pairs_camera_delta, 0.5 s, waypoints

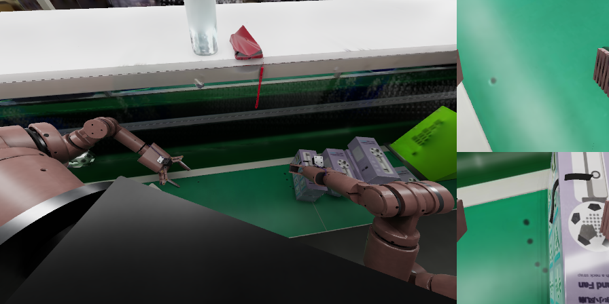R 297 58 597, 7 -9 99, 99 9 -6, 80. L -190 115 642, 66 62 42, -35 75 -56, 80. Base. Head 20 53. Camera 681, -1 -61 -79

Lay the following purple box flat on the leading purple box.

done
